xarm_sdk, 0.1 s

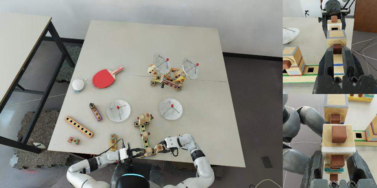R 229 -112 107, -23 83 -50, 96 27 1, 31. L 205 -25 130, 25 -97 -1, -97 -25 0, 13. Camera 65 -12 1050, 47 2 -88, 6 -100 1
right.set_servo_cartesian([229.0, -112.2, 106.9, 179.2, -59.8, 106.4])
right.set_gripper_position(318)
left.set_servo_cartesian([204.5, -25.3, 129.5, -156.4, -89.4, -99.1])
left.set_gripper_position(133)

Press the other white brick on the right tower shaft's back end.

right.set_servo_cartesian([227.0, -109.3, 104.9, 179.8, -59.2, 105.9])
right.set_gripper_position(0)
left.set_gripper_position(0)
